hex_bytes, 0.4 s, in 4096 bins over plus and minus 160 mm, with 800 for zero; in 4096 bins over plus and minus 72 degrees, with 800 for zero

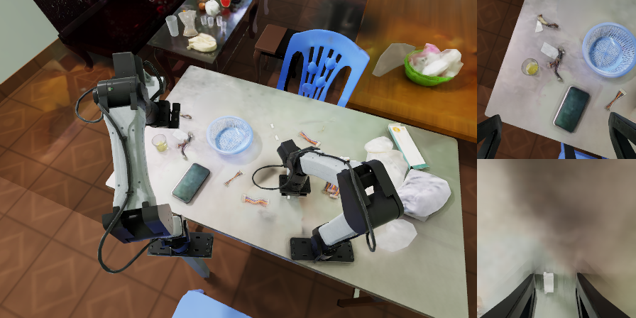R 192 871 370, 1 100 -2, 100 -1 -4, 38. L -222 565 466, 0 88 48, 100 2 -4, 98. Camera 884, 0 86 51, 100 0 0

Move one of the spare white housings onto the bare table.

8007FE7DC7FA8057FAFFF800800800800800800000
